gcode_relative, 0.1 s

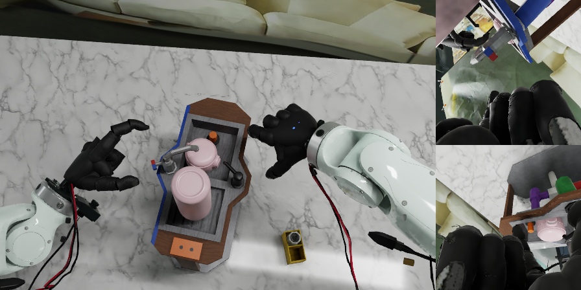R 466 -112 291, -30 39 -87, -90 -42 13, 65, tips -10 -107 197, -2 -188 195, -10 -138 116, 11 -132 107, 20 -121 92. L 421 130 310, 1 -99 12, 100 0 -5, 84, tips -37 105 195, -31 206 200, -10 135 108, 3 134 100, 19 124 93. Camera 168 -31 1122, 34 3 -94, 8 -100 0

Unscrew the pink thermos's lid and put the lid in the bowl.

T1 G91 G1 X0.0 Y0.0 Z0.0 A0.0 B0.0 C0.0 S66.1
T2 G91 G1 X1.2 Y0.7 Z-0.3 A0.0 B0.0 C0.0 S86.3
